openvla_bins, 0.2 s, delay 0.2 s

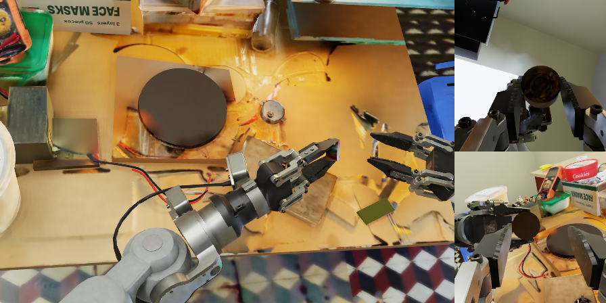R 215 -4 704, -95 -31 6, 27 -71 65, 51. L 152 0 711, 85 -50 17, -21 -62 -75, 31. Camera 847, 18 -40 -90

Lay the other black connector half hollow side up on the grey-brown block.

135 136 137 121 140 130 153 123 131 135 142 110 145 0
